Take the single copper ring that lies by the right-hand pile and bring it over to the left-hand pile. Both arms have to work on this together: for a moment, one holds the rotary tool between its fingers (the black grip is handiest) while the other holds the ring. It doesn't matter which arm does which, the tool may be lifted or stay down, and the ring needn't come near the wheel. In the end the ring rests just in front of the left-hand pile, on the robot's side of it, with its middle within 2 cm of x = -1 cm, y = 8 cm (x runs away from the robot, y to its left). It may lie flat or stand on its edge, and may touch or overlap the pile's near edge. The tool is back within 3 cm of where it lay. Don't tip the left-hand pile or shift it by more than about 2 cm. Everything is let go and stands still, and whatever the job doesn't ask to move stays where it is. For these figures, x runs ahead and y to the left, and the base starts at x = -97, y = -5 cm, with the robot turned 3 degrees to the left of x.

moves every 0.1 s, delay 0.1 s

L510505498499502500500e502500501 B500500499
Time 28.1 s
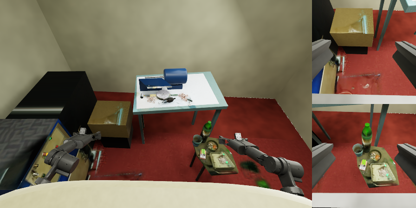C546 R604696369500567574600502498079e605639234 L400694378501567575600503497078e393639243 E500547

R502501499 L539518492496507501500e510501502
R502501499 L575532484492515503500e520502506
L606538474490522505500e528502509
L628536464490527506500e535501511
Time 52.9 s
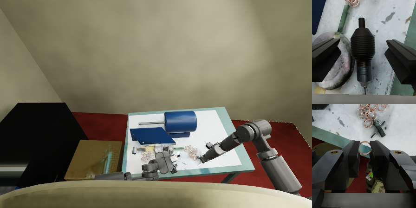C546 R563698335486598516591507541014e609632263 L522713343537582544530534411061e426627277 E500547

L463467482495510492500e438518485
L460468485494510491500
L459467490495511491500
L458468492495511492500e443494502
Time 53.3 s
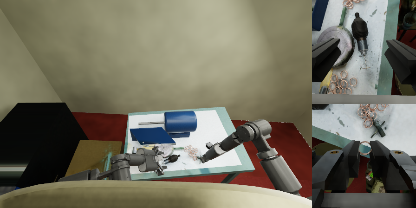C546 R563698335486598516591507541014e609632263 L505697335554579529517523404061e397632275 E500547

L458468495495511492500e449491500
L459468494494510491500
L457468497495510491500
L457468499495510491500
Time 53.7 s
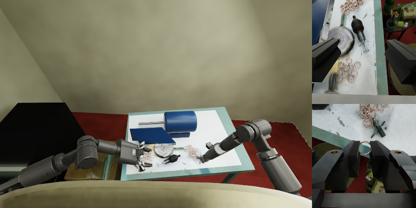C546 R563698335486598516591507541014e609632263 L487683334567573513502515401061e375625279 E500547

L462472500495509492500e461472510
L467475501496508493500e473478507
L483486500497505496500
L496496501
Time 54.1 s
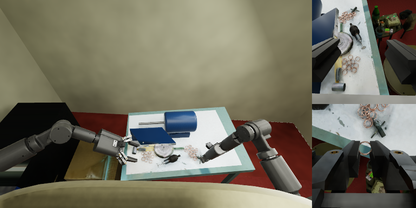C546 R563698335486598516591507541014e609632263 L474674334574567501492510401061e361616283 E500547

hold
hold
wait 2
R494502501501499500490e497501499
R477507504502495503490e490501499
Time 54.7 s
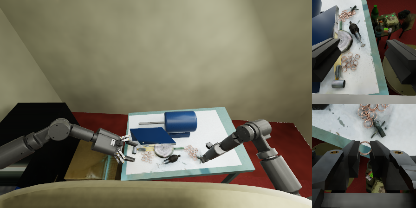C546 R561698336485598516591507541014e607632263 L474674335575567501492510401061e360615283 E500547

R454513507504490506490e482502500
R434517508506486507490e474502500
R419518507508483508490e467501500
R411516505510481509490e464500499
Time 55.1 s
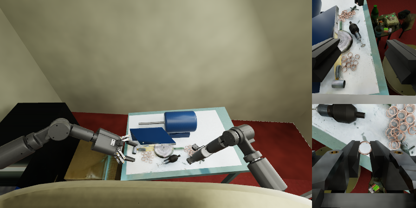C546 R536705339473594520580511560014e598633263 L474674335575567501492510401061e360615283 E500547

R407513500511481509490e463498498
R409508496512482508490e464497498
R416503493512483507490e467495498
R429499492511486506490e472495498
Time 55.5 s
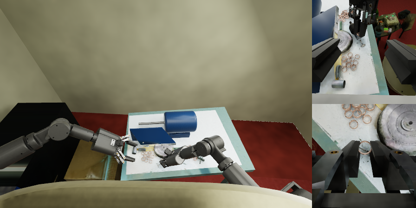C546 R498710339456586526559506581014e584632263 L474674335575567501492510401061e360615283 E500547

R446497493509490504490e479496498
R468498494506494502490e487497499
R488498498502497501490e495499499
hold
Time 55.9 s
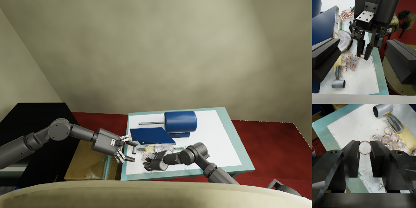C546 R483708337450582529550500587014e577630263 L474674335575567501492510401061e360615283 E500547

hold
hold
hold
R499505499
R498510499
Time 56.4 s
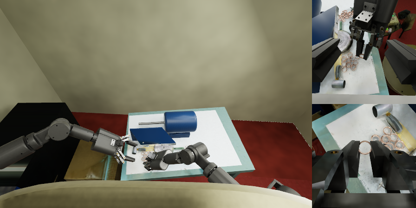C546 R484710338450582529550500587014e577630263 L474674335575567501492510401061e360615283 E500547

R498511499
R498509499
R498508499
R498507499
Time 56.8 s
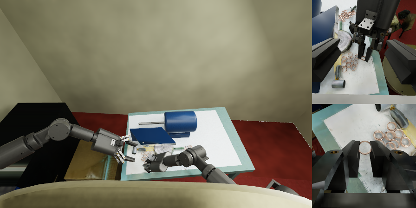C546 R483714337450582529550500587014e576630263 L474674335575567501492510401061e360615283 E500547

R498507499e503499505
R498506500e504499506
R499505500
R499504500
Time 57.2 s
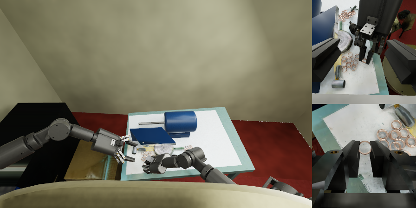C546 R482716336450582529550500587014e576629264 L474674335575567501492510401061e360615283 E500547

R499504500
R499504500
R500503499
R500502500
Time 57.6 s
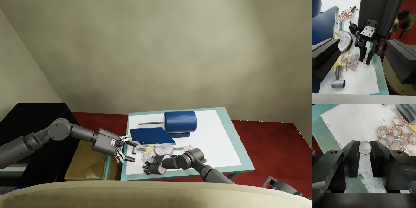C546 R482718336450582529550500587014e575629265 L474674335575567501492510401061e360615283 E500547

R499503500
R499503499e504499505
R499503500e504499505
R500503501
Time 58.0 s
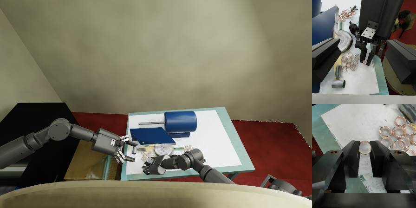C546 R481719336450582528550500587014e575629266 L474674335575567501492510401061e360615283 E500547

R499503500
R499503500
R499503500
R499503500
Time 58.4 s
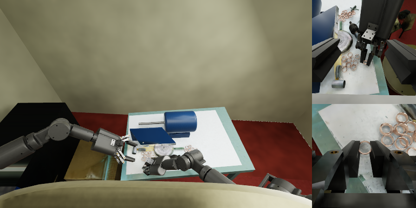C546 R481721336450582529550500587014e575628266 L474674335575567501492510401061e360615283 E500547

R499503499
hold
Re504499504
Re504499504
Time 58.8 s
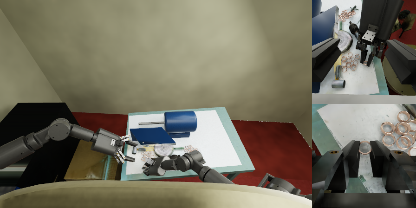C546 R481721336450582528550500587014e575628267 L474674335575567501492510401061e360615283 E500547

hold
hold
hold
R500500500500501501514
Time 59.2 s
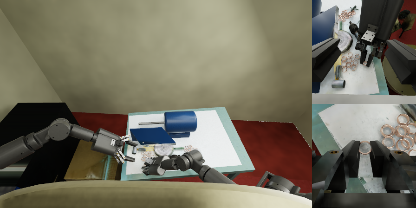C546 R480721336450582529550500587014e575628267 L474674335575567501492510401061e360615283 E500547

R500500500500501501513
R500500500500500500512
R500500500500500500505
hold
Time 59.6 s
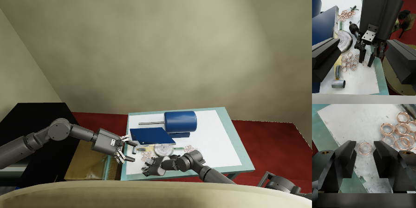C546 R481721336450582529550500587025e576628267 L474674335575567501492510401061e360615283 E500547

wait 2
R502494499
R505489498
R512477494
R518466490
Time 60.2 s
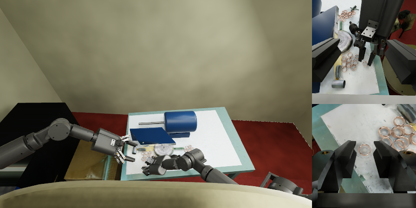C546 R483715335449581529551501586025e580630266 L474674335575567501492510401061e360615283 E500547

R521459489
R523457488
R514475493
R505495498
